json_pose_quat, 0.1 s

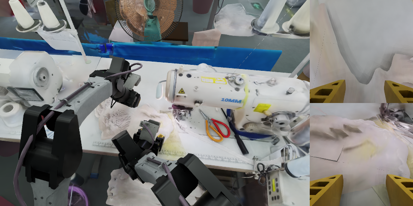R 414 38 19, 83 -24 -50, -27 -96 2, 46. L 539 156 69, 42 -13 -90, -29 -96 0, 42. Camera 94 -8 670, 59 7 -80, 13 -99 0
{"right": {"position": [0.414, 0.038, 0.019], "rotation": [0.077, 0.858, -0.111, 0.495], "gripper": 0.046}, "left": {"position": [0.539, 0.156, 0.069], "rotation": [0.033, 0.964, -0.142, 0.222], "gripper": 0.042}}

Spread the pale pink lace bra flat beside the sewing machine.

{"right": {"position": [0.409, 0.059, 0.007], "rotation": [0.063, 0.871, -0.093, 0.478]}}
